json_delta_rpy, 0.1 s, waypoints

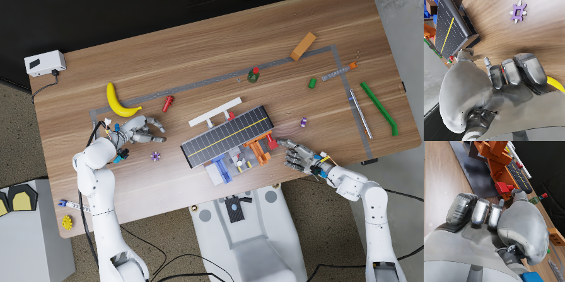R 438 -182 70, 58 81 6, 2 -9 100, 29, tips -62 -145 230, -60 -182 229, -28 -145 132, -7 -147 129, 13 -153 122. L 577 226 116, -52 -55 -66, 77 3 -64, 35, tips -69 145 218, -69 190 220, -33 152 123, -12 154 120, 8 159 113. Camera 404 98 1133, 10 -3 -99, -28 -96 0

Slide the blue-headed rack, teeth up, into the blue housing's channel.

{"right": {"position": {"x": 0.4, "y": 0.6, "z": 0.1}, "rotation": {"roll": -0.3, "pitch": -0.1, "yaw": 0.1}, "grip": 0.33, "thumb": {"thumb_x": 0.5, "thumb_y": -1.0, "thumb_z": -0.2}, "index": {"index_x": 0.5, "index_y": 1.3, "index_z": -0.3}}, "left": {"position": {"x": -25.1, "y": 59.1, "z": -9.1}, "rotation": {"roll": 8.0, "pitch": -6.2, "yaw": -5.3}, "grip": 0.39, "middle": {"middle_x": 0.0, "middle_y": 0.1, "middle_z": -0.1}}}
